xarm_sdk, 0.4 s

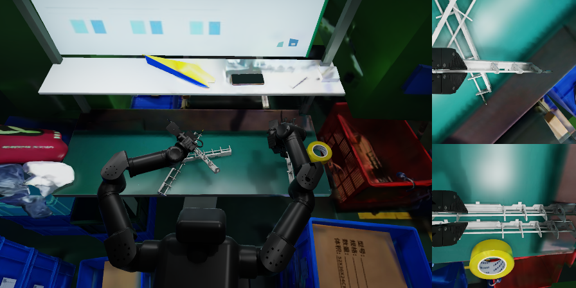R 583 -444 88, 17 -49 -85, 0 -87 50, 17. L 630 99 112, 51 2 -86, 65 -67 36, 5. Camera -148 -44 1255, 56 0 -83, 3 -100 2
right.set_servo_cartesian([583.3, -443.5, 88.4, 149.8, -8.7, 4.8])
right.set_gripper_position(134)
left.set_servo_cartesian([630.2, 98.6, 112.1, 157.2, -20.9, 52.3])
left.set_gripper_position(38)

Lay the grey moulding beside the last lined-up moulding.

right.set_servo_cartesian([582.1, -417.7, 102.5, 150.3, -7.7, 13.2])
right.set_gripper_position(234)
left.set_servo_cartesian([625.1, 87.3, 119.7, 157.9, -21.4, 41.4])
left.set_gripper_position(0)
